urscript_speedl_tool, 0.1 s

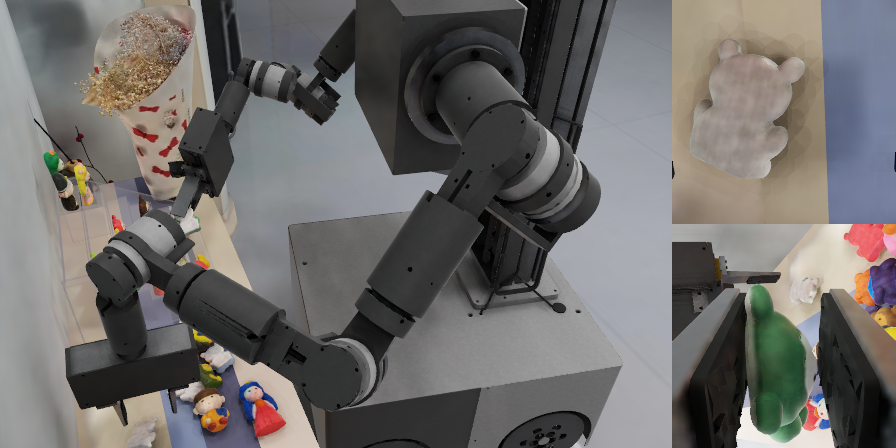R -258 624 831, -30 45 -84, -1 88 47, 18. L -271 761 543, -8 99 14, 95 3 32, 62. Base. Head 0 55. Camera 829, 0 62 79, 100 0 0

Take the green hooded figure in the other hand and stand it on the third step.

speedl(in_tool([0.000, 0.000, 0.000, 0.00, 0.00, 0.00]), a=5) # right
rq_move(212) # right
speedl(in_tool([-0.001, -0.004, -0.004, 0.00, 0.00, 0.00]), a=5) # left
rq_move(71) # left
set_base([0.000, 0.000, 0.00])
set_head([0.00, 0.00])
